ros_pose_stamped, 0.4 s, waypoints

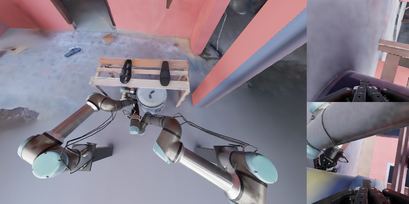R 480 183 299, 98 5 -20, 19 17 97, 1. L 677 108 59, 2 -91 -42, 26 -40 88, 0. Camera 104 4 1178, 38 1 -92, 1 -100 -1
right_pose: {position: {x: 0.4796, y: 0.1828, z: 0.2989}, orientation: {x: 0.488, y: 0.602, z: 0.424, w: 0.469}}
right_gripper: {position: 0.0006}
left_pose: {position: {x: 0.6767, y: 0.1081, z: 0.0589}, orientation: {x: 0.835, y: 0.119, z: -0.061, w: 0.534}}
left_gripper: {position: 0.0000}

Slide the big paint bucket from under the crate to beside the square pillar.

right_pose: {position: {x: 0.4612, y: 0.1540, z: 0.3098}, orientation: {x: 0.460, y: 0.619, z: 0.448, w: 0.452}}
right_gripper: {position: 0.0000}
left_pose: {position: {x: 0.6524, y: 0.1119, z: 0.0638}, orientation: {x: 0.826, y: 0.158, z: -0.035, w: 0.539}}
left_gripper: {position: 0.0001}
